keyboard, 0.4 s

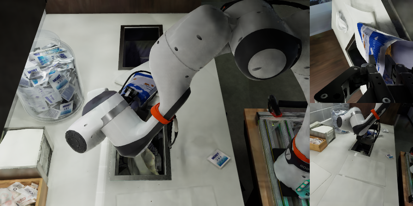R -73 836 722, 37 44 82, -42 87 -27, 23. Camera 901, 0 77 64, 100 0 0

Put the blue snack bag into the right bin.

> d1 r15 w2 x23
